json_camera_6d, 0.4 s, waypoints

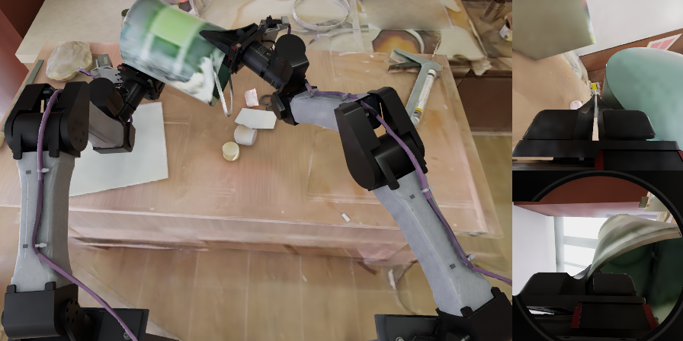R -102 -284 690, -78 -62 5, -25 39 88, 7. L -229 -266 844, 41 -85 34, 14 -31 -94, 3. Camera 759, -1 -49 -87
{"right": {"position": [-0.102, -0.284, 0.690], "rotation": [0.572, -0.676, 0.465, -0.255, 0.392, 0.884], "gripper": 0.007}, "left": {"position": [-0.229, -0.266, 0.844], "rotation": [-0.904, -0.427, 0.013, 0.135, -0.314, -0.940], "gripper": 0.003}}

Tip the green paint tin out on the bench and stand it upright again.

{"right": {"position": [-0.098, -0.312, 0.653], "rotation": [0.559, -0.724, 0.405, -0.002, 0.487, 0.874], "gripper": 0.000}, "left": {"position": [-0.173, -0.232, 0.866], "rotation": [-0.908, -0.358, 0.216, -0.023, -0.472, -0.881], "gripper": 0.005}}
